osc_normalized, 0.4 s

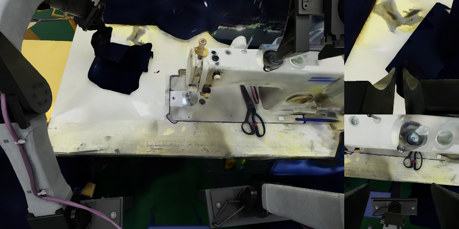R 272 -269 316, 46 1 -89, 1 -100 -1, 87. L 564 173 140, 43 -56 -71, -88 -43 -20, 10. Camera 60 3 564, 38 -7 -92, -8 -100 4

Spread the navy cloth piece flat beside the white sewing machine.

[0.000, 0.000, 0.000, 0.000, 0.000, 0.000, -1.00, 0.125, -0.212, -0.322, 0.177, -0.025, -0.043, 1.00]
